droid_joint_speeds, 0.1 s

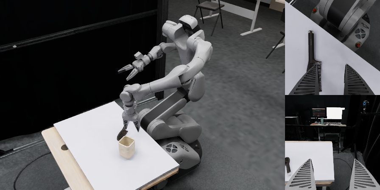R joints -143 3 9 -167 5 -24 6, 214 -261 244, 94 0 -35, 0 -100 1, 119. L joints -17 34 110 -71 -9 -17 -70, 371 136 74, -14 -11 -98, -64 77 0, 78. Base. Camera 1057 1361 1309, -44 -70 -56, -85 53 0

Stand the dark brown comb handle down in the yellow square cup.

[0.00, 0.00, 0.00, 0.00, 0.00, 0.00, 0.00, 0.01, 0.02, -0.27, -0.06, 0.23, -0.07, 0.02, -0.03, 0.35, 0.000, 0.000, 0.00]
